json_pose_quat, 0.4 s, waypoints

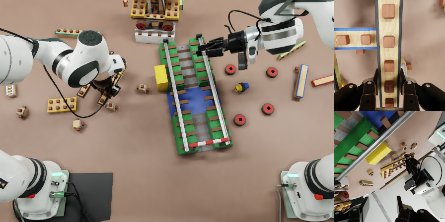R 466 -100 220, 0 93 -37, -81 21 54, 50. L 341 285 83, -8 9 -99, -38 -92 -5, 32. Camera -93 19 1035, 35 1 -94, 0 -100 -1
{"right": {"position": [0.466, -0.100, 0.220], "rotation": [0.256, -0.377, 0.735, 0.502], "gripper": 0.050}, "left": {"position": [0.341, 0.285, 0.083], "rotation": [0.037, -0.980, 0.191, 0.047], "gripper": 0.032}}

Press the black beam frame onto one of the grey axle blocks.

{"right": {"position": [0.466, -0.101, 0.220], "rotation": [0.257, -0.379, 0.735, 0.500]}, "left": {"position": [0.320, 0.278, 0.079], "rotation": [0.003, -0.995, 0.100, 0.012], "gripper": 0.000}}
